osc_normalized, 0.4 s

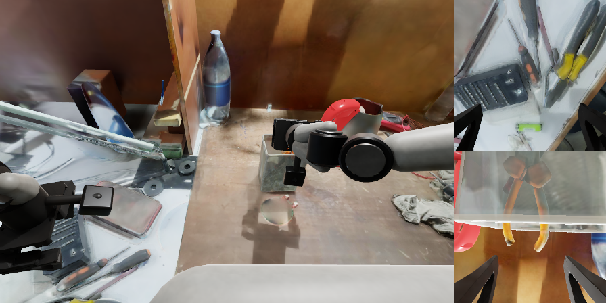R 490 -106 201, 83 -16 -54, 16 99 -4, 62. L 227 348 181, -1 5 -100, -97 -26 0, 89. Base. Camera 66 61 566, 70 0 -72, 0 -100 0

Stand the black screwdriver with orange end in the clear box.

[-0.063, 0.012, 0.133, 0.001, -0.006, -0.002, -0.39, 0.000, 0.000, 0.000, 0.000, 0.000, 0.000, -1.00, 0.000, 0.000, 0.000]
